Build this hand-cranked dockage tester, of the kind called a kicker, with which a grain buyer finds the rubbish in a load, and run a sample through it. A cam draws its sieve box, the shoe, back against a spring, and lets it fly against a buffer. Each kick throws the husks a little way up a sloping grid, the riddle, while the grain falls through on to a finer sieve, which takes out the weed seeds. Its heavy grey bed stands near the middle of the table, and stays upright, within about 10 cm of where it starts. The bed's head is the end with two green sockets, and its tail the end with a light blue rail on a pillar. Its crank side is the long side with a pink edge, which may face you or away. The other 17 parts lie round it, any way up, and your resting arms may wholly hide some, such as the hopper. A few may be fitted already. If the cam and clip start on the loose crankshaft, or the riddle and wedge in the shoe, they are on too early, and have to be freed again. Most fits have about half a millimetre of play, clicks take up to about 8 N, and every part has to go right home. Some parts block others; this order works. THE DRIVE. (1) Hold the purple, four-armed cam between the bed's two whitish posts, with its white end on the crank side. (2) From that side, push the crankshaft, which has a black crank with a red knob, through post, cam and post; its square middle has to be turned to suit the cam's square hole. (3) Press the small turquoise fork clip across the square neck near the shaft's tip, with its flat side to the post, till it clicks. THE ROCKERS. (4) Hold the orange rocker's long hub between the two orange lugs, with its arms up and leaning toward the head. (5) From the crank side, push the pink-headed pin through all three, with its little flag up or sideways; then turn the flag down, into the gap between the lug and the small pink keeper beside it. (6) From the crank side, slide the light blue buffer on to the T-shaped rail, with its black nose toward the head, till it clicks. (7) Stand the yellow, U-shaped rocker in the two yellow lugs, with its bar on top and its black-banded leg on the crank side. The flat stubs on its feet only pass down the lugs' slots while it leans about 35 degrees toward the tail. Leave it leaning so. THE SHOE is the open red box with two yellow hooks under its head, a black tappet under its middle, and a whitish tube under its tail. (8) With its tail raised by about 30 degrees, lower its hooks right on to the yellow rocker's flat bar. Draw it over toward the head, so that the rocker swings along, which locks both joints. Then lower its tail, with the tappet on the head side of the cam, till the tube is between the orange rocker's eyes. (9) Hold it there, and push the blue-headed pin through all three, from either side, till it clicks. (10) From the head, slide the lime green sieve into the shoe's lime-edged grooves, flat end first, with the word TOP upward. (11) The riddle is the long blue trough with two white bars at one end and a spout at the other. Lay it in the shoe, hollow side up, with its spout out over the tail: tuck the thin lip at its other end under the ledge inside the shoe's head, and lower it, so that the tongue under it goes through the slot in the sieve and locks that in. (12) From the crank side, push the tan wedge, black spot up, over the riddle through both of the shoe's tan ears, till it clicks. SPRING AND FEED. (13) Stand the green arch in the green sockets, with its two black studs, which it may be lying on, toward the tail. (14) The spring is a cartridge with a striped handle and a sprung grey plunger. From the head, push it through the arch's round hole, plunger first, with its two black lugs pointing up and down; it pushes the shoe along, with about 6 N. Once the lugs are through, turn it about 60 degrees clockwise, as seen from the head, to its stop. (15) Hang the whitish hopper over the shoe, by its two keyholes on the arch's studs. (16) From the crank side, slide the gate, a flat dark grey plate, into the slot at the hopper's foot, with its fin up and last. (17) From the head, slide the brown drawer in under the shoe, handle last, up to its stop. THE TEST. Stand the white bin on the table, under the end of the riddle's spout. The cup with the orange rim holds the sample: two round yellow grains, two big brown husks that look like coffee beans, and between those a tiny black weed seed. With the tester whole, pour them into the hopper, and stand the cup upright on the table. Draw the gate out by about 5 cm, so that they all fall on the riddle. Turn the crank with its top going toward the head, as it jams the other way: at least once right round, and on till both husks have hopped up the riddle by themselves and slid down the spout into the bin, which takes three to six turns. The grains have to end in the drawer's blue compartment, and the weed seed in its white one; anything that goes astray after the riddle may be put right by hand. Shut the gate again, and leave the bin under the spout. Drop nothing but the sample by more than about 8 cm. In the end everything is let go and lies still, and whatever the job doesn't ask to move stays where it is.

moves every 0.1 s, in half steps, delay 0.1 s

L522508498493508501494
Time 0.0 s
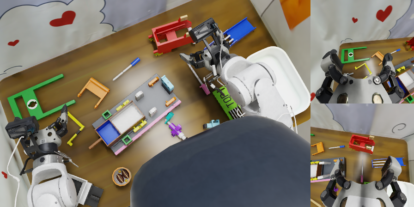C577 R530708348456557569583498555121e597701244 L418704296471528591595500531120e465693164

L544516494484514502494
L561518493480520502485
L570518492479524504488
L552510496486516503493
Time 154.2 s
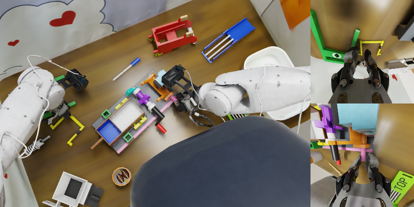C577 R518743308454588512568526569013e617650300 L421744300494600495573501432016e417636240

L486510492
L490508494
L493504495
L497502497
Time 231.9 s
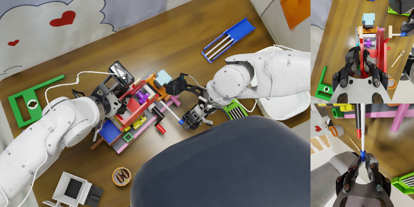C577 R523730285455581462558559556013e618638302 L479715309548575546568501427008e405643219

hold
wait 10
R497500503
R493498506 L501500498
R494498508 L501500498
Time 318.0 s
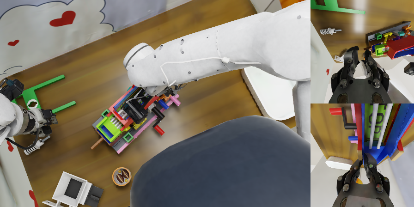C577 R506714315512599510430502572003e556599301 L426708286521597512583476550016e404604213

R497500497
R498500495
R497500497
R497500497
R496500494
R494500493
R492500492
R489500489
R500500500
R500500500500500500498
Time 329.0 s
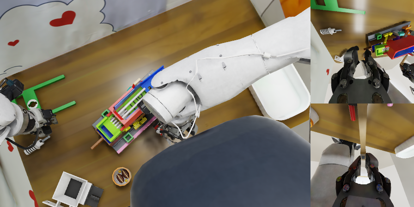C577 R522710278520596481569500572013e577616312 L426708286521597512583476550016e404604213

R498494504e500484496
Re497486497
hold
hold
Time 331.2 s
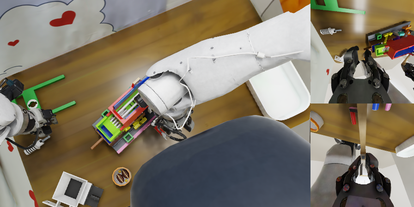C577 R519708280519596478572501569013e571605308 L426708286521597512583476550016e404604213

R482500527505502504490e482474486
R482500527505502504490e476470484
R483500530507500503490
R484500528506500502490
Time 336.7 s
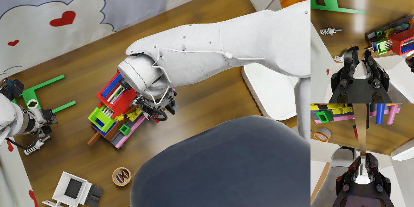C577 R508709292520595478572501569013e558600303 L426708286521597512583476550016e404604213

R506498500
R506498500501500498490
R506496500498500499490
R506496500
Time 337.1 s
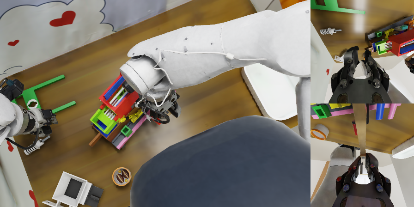C577 R511709290522595476572501569013e558600303 L426708286521597512583476550016e404604213

R507498499501502498490
R506498500499502497490
R506498500499500497490
R506500500499500497490
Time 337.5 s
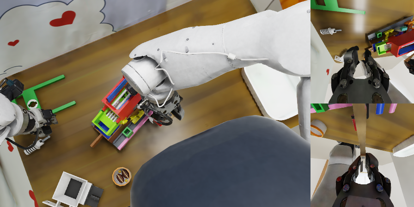C577 R513708288524593474572501569013e559600303 L426708286521597512583476550016e404604213

R507500499499500497490
R507500499499500497490
R506500500499500497490
R504500502499502497490
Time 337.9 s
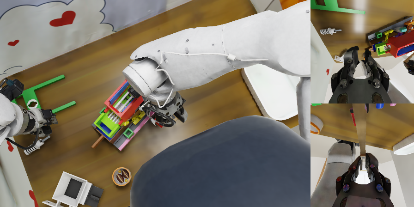C577 R515708286527592471572500569013e558600303 L426708286521597512583476550016e404604213

R501500503
R501500503501500498490
R503500503501500498490
R500500504499500497490
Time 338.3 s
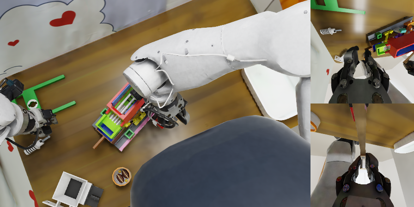C577 R517708284530590469572500569013e558600303 L426708286521597512583476550016e404604213

R500500504
R504502502
R504502500
R505500498
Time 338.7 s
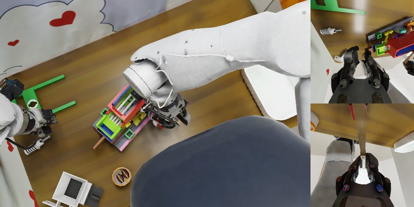C577 R518708284531590469572499569013e558600303 L426708286521597512583476550016e404604213

R509498495
R510496491
R506496496
R506496496
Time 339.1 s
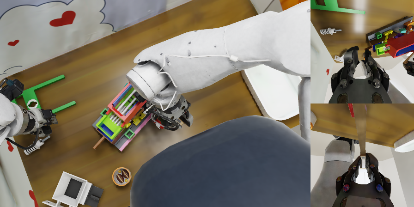C577 R520708283531590469572499569013e559600303 L426708286521597512583476550016e404604213

R508496492
R505496493
R502498496
hold
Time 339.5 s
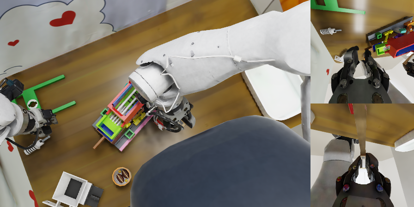C577 R521707282531590469572499569013e560599303 L426708286521597512583476550016e404604213

hold
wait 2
R500498506497498501490
R501498513496494500490
R501500513
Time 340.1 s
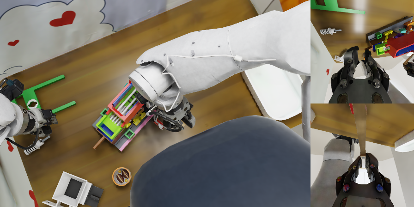C577 R521707282531590468571501570013e561599303 L426708286521597512583476550016e404604213

R502502512498496499490
R504502512496492498490
R503504514496494498490
R498504510
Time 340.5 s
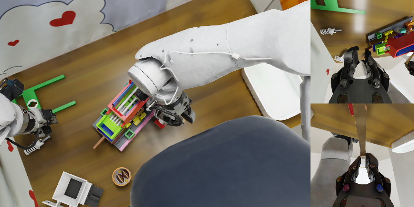C577 R521707285532589468568502573013e560599303 L426708286521597512583476550016e404604213

R496502509
R494502508
R494502508
R492502508
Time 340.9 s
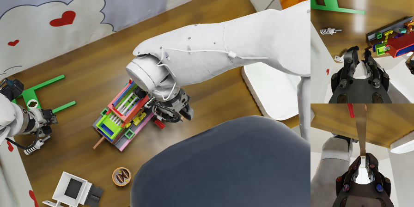C577 R520707287532589467568502573013e559600303 L426708286521597512583476550016e404604213

R490502509
R493502506
R493502506
R492502508
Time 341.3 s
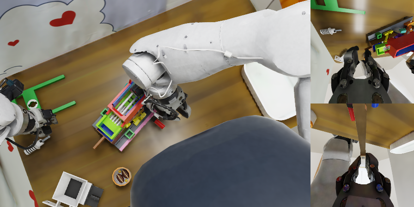C577 R518707289532589467568502573013e557601303 L426708286521597512583476550016e404604213

R492502508
R492502508
R490502509e482498492
R492502508e482496490
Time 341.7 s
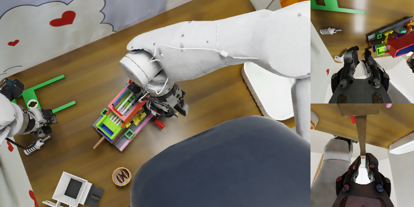C577 R517707290532589467568502573013e556602303 L426708286521597512583476550016e404604213

R492502508
R490502509
R492502508
R492502508
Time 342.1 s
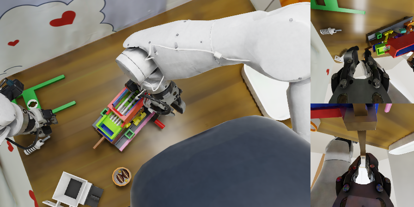C577 R515707292532589467568502573013e553601302 L426708286521597512583476550016e404604213

R492502510
R492502508
R497502503e488496493
Re492494492
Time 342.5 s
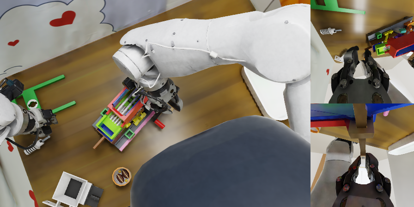C577 R513707293532589467568502573013e552602301 L426708286521597512583476550016e404604213

hold
hold
hold
R496500505500498500490
R492500508
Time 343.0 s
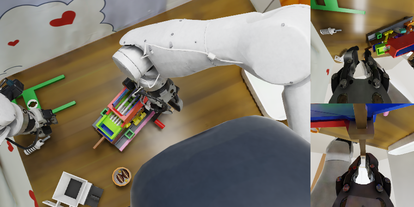C577 R513707294533589467568502574013e551602301 L426708286521597512583476550016e404604213

R493500506
R493502506
R490502509
R493502506e484498491
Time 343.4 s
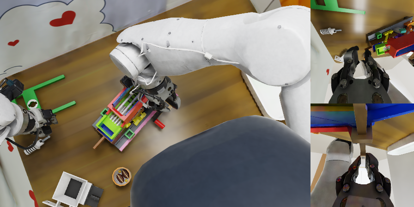C577 R511707295532589468567502574013e549602300 L426708286521597512583476550016e404604213

R493502506e483496489
R490500509
R491500507
R493502506
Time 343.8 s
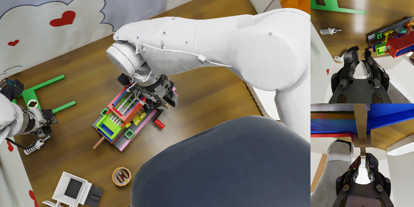C577 R509707297532589468567502574013e547603299 L426708286521597512583476550016e404604213

R492502508
R493502506
R493502506
R490500509e484502491
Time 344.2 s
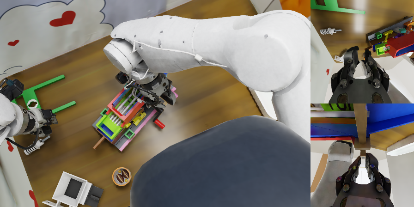C577 R508707298533589467567502574013e545604299 L426708286521597512583476550016e404604213

R491502507e484500491
R490500509
R500500500
R500500500
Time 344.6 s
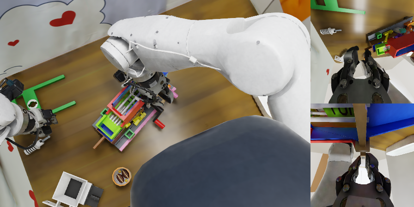C577 R507707299533589468567502574013e543604298 L426708286521597512583476550016e404604213

hold
hold
hold
hold
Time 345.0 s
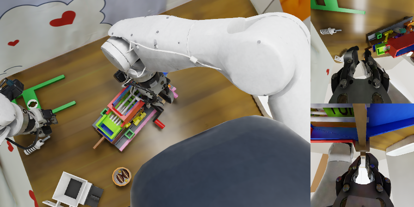C577 R507707299533589468567502574013e543604298 L426708286521597512583476550016e404604213

R497500503
R493500506
R491500507
R490502509
R490502509
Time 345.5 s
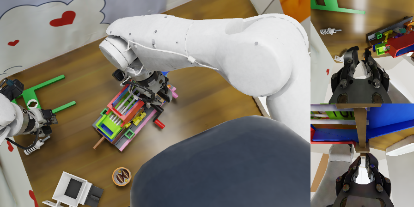C577 R506707300533589467567502574013e543605298 L426708286521597512583476550016e404604213

R492502508
R496502505
hold
hold
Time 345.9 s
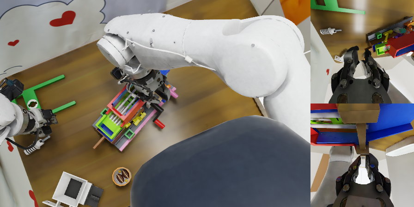C577 R504707301533589467567502574013e542606298 L426708286521597512583476550016e404604213

hold
R499500502500500500521 L482514506500502504500
R499500502500500500521 L462530512501502509500
R500500500500500500517 L448542515501502513506
L444546514503502514506
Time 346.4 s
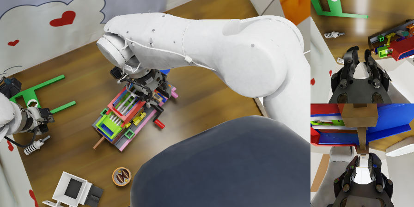C577 R504707301532589468567502574031e542606298 L421712288517598512585479548017e405605215

L452540510502502512500
R500490500 L450540510502502512505
R497480501 L446544514504502512500
R497476503 L450542512502502512500
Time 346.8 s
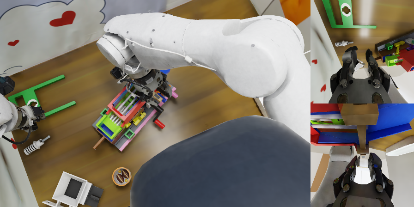C577 R504706301533589467567502574033e542606297 L411720291508599515587486546024e405609219

R501476509503502503500 L450542512502502512505
R506474516505504504500 L446544516501502513500
R510474517505504504500 L448544511502502512500
R521486522509508510500 L449542513502502512500
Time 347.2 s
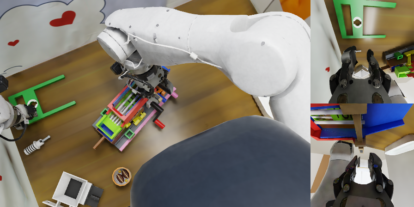C577 R505702303532590469568502573033e544603297 L401727294501599516589491545029e406613224

R534496527514510514500 L444546514501502513500
R539496527512510514500e553460503 L449542513502502512500
R544502529514512514500 L448542511502502512508
R552508537517514516500 L444544514503504514508
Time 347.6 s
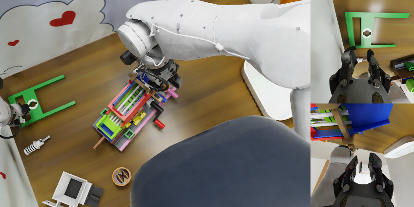C577 R511702309520595476572502569033e554595298 L390736298493598519590498543031e408621229

R545506527514512512500 L457538510502502512505
R547506528515512515500 L465532505501500509500
R553510535518514518500e595490511 L466528508501502507500
R545506527512512514500e578498511 L476520505500502506500
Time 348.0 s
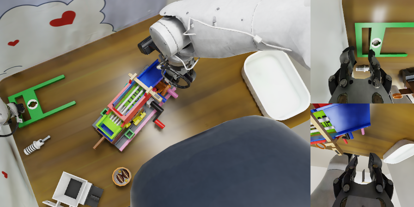C577 R520704316507599487578503563033e568590299 L381743300486597521591504542037e410627232

R540506523511510515500 L488508502
R548510535518514518500
R543508527512512514500
R544506525512510514500
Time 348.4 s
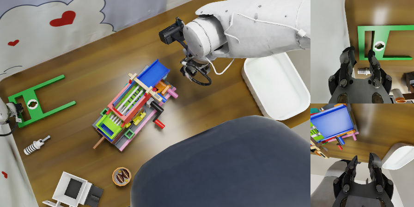C577 R529706322495600498582505556033e584589300 L379744301484597521591506542037e411630234

R550508536518514518500
R544508525512512514500e578518494
R542508524512512514500e581526493
R546510534516514520500
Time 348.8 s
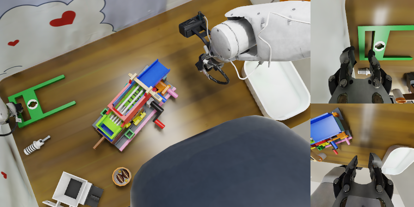C577 R537708329485598509586508551033e598591298 L379744301484597520591506541037e411630234

R540510523511512515500
R542510524513512516500
R547508533516512518500
R544510525512512514500
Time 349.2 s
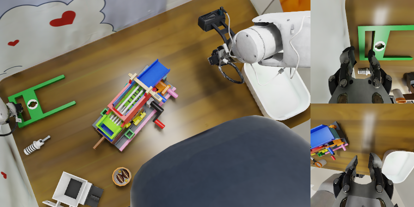C577 R546711336474594522588514545033e612596295 L379744300484597520591506541037e411630234

R532506522510510513500e552530478
R530506521510510513500
R529506519509510510500
R524504514508508508500
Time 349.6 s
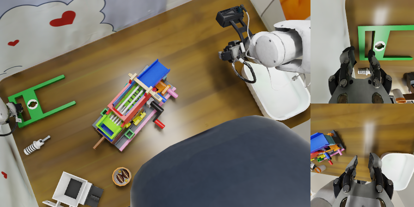C577 R553712341468589531590518540033e623601291 L379744300484597520591506541037e411630234

R517502511506504507500
R513502510504504506500
R511502509504504506500
R511502509505504504500
